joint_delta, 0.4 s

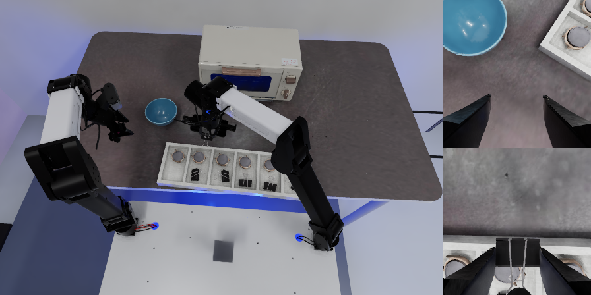R joints 51 133 128 -75 0 56, 308 78 80, 6 12 -99, -9 -99 -13, 40. L joints 22 87 71 -70 28 82, 283 333 139, 24 -41 -88, -87 -49 -1, 49. Camera -175 11 857, 49 2 -87, 6 -100 2

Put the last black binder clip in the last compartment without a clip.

R654592638466517690489 L500500500500500500501
